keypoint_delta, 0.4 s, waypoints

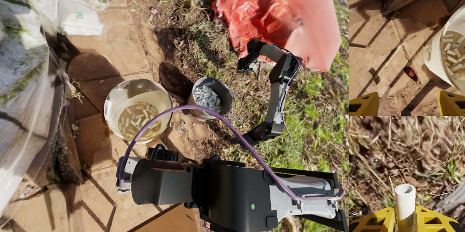R 679 767 614, 11 99 1, -5 2 -100, 14. L 22 399 -34, -42 90 5, 9 -2 100, 53. Camera 930, 23 93 28, 97 -24 0

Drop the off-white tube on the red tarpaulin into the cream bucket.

R438439475505500471512496500 L506493495488494504486492496
